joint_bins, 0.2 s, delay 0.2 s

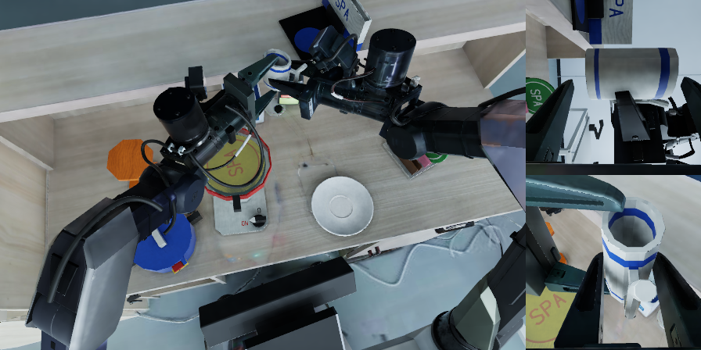R joints 16 99 -62 -36 25 -13, 472 -144 324, 72 67 -21, 68 -73 -1, 34. L joints -43 131 -104 -36 -19 -78, 468 -125 324, 48 -88 1, -1 0 100, 83. Camera 140 0 792, 34 -12 -93, -32 -95 0

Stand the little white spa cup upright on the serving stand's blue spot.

124 127 131 118 110 132 56 132 113 147 142 128 137 193
